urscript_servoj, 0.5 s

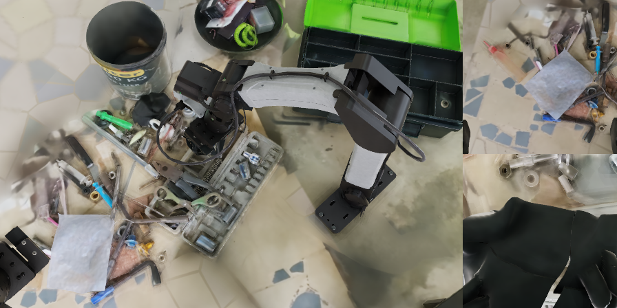R joints 24 98 66 -46 -12 20, 298 -97 82, 9 27 -96, 11 -96 -26, 71. L joints 14 79 100 -85 6 10, 276 320 320, 46 0 -89, 3 -100 2, 98. Camera -3 106 1023, 24 -22 -94, -67 -74 0
servoj([0.4243, 1.7140, 1.1453, -0.8056, -0.2060, 0.3503]) # right
rq_move(70) # right
servoj([0.2393, 1.3712, 1.7538, -1.4893, 0.1080, 0.1828]) # left
rq_move(0) # left

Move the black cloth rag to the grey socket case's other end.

servoj([0.1749, 1.7099, 1.0810, -0.8049, -0.2548, 0.0492]) # right
rq_move(75) # right
